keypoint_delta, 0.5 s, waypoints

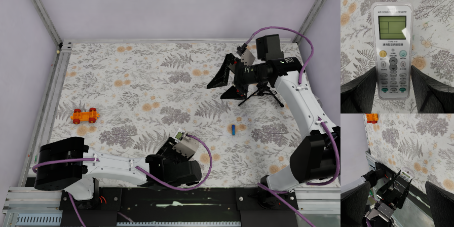R 149 728 488, -74 62 28, 64 77 0, 79. L 0 883 340, 20 50 84, 83 37 -42, 46. Camera 976, -1 88 48, 100 1 0

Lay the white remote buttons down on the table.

R470520528490487441466487412 L483483543528426520566414508
